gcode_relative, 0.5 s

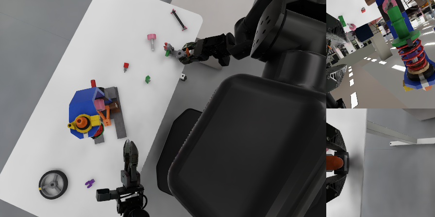R 245 -423 23, 66 6 -75, -9 100 0, 42. L 282 54 167, 35 -91 21, -51 0 86, 42. Camera 161 16 958, 7 -16 -98, -93 -38 0

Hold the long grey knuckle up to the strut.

T1 G91 G1 X3.8 Y49.8 Z40.7 A9.9 B-0.8 C4.1 S0.0
T2 G91 G1 X0.0 Y0.0 Z0.0 A0.0 B0.0 C0.0 S43.5
